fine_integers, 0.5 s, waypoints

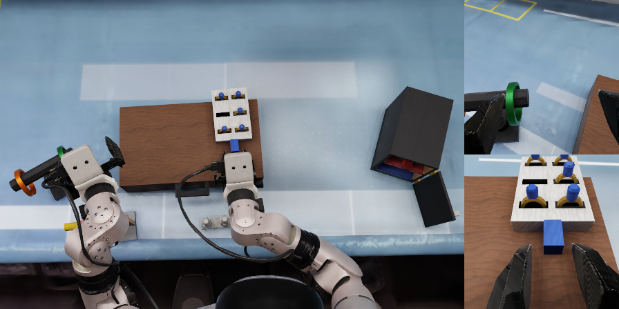R 332 26 88, 88 9 -47, 10 -99 0, 32. L 319 301 156, 78 42 -47, 47 -88 0, 83. Camera 98 33 940, 27 0 -96, 0 -100 0
33218,2646,8770,-26495,-1344,-15844,3239,31880,30111,15611,-24241,-6122,-14527,8330

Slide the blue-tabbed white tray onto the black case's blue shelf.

34902,2720,8120,-26461,-1211,-15976,2878,31883,30108,15615,-24251,-6129,-14535,8360
